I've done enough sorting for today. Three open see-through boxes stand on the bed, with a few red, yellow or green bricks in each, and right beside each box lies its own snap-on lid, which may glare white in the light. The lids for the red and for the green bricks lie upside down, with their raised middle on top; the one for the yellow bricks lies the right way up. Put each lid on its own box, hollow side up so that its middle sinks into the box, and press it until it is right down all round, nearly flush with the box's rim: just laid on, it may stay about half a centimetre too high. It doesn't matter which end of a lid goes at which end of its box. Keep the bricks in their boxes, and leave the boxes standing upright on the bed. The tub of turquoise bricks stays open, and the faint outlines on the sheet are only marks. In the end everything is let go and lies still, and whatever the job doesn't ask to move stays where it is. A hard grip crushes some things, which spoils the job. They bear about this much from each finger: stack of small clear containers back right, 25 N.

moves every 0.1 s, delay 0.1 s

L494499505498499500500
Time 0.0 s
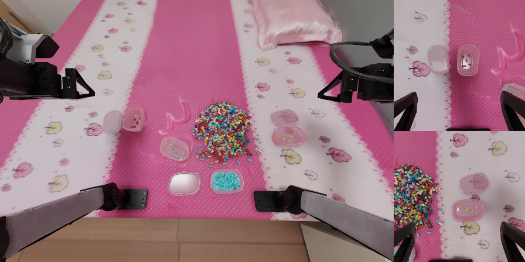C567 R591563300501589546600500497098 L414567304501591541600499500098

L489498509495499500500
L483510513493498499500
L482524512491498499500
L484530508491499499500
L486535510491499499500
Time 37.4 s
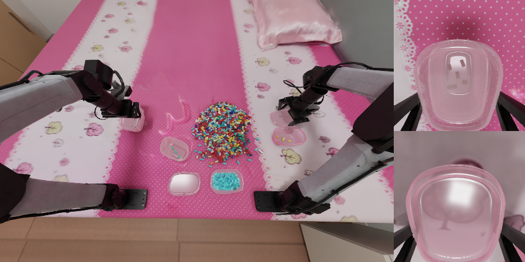C567 R609634323503600497523497403093 L424619317501598521600500496086

R496456494502505494500
R495457495502504493500
R491459489501504493500
R488463484500505493500
R486464479499505493500
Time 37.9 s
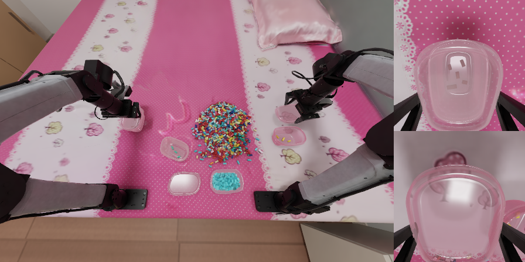C567 R605617320508600501518499402093 L424619317501598521600500496086

R490476484499504494500
R488483478498505493500
R485488472497505493500
R481486468498505493500
R480486466500506492500
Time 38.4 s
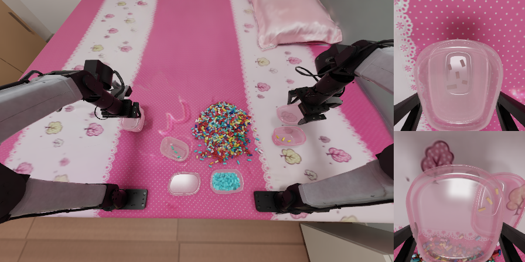C567 R598608311512599501514499401093 L424619317501598521600500496086

R483491467500506492500
R487498470499506492500
R493506477499506493500
R497511483499505493500
R500512487500504494500
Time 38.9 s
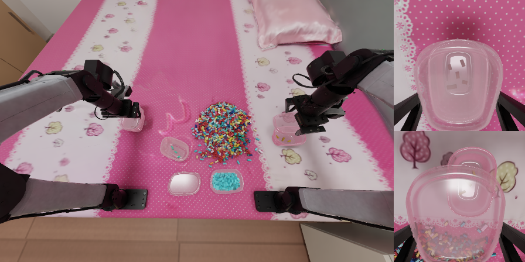C567 R590606298517598500508498400093 L424619317501598521600500496086

R501510491501503494500
R502507498502502495500
R504506503502501495500
R506508505502500496500
R507510504502500496500
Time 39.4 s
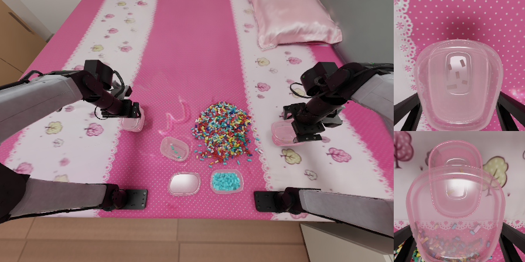C567 R590609295519598498506497400093 L424619317501598521600500496086

R507510504501500496500
R508509504502500496500
R508507505502500496500
R507505505501499496500
R507502506501499496500
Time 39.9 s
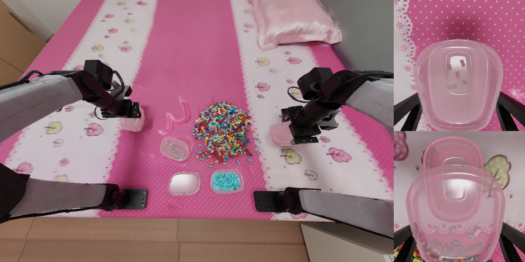C567 R590612294519598499505497400093 L424619317501598521600500496086

R507501506501499496500
R507501505501499496500
R507502505501499496500
R506502504501499497500
R504502503
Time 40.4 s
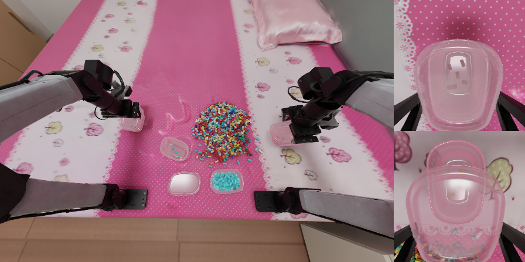C567 R591612295521598500506499400093 L424619317501598521600500496086

R502502501
R500502500
R500502499
R499503499
R499502499
R499502499
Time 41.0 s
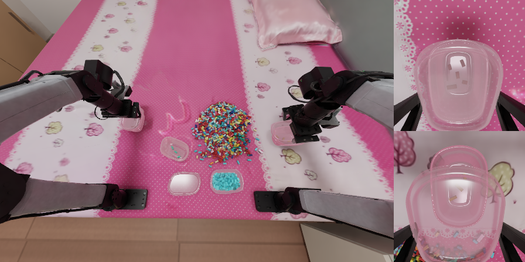C567 R591612295522597501506499400093 L424619317501598521600500496086

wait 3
R506502501500501499500 L500502499499500500500
R513503502501501499500 L500505499498500500500
R517507503 L500508498497500500500
R518509503500499498500 L500509498497500500500
R515512504498498498500 L500509498497500500500
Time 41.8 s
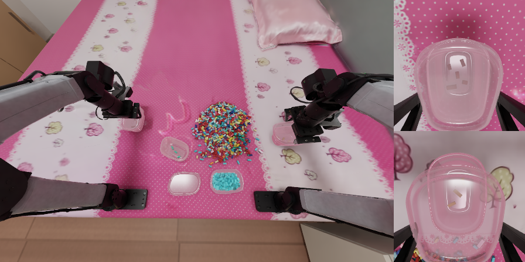C567 R596614295523597500504499400093 L424621316501598518600499496086

R512514504497498499500 L500508499497500500500
R508510503 L500508499497500500500
R505504502 L500508499497500500500
R502500502 L500508498497500500500
R502499502 L500508498496500500500
